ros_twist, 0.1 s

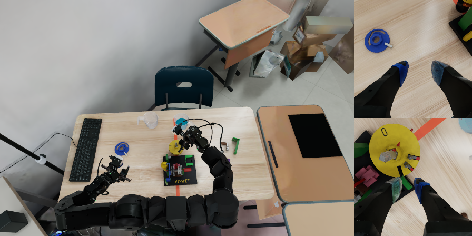R 390 -46 120, 15 22 -96, 80 -59 -1, 18. L 258 263 167, 63 -33 -70, -48 -88 -1, 33. Camera -87 -10 1242, 50 0 -87, -3 -100 -2

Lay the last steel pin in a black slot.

right_twist: {linear: {x: -0.051, y: -0.084, z: 0.069}, angular: {x: 0.17, y: -0.13, z: -0.19}}
right_gripper: {position: 0.022}
left_twist: {linear: {x: -0.021, y: 0.077, z: -0.082}, angular: {x: 0.04, y: 0.07, z: -0.11}}
left_gripper: {position: 0.022}
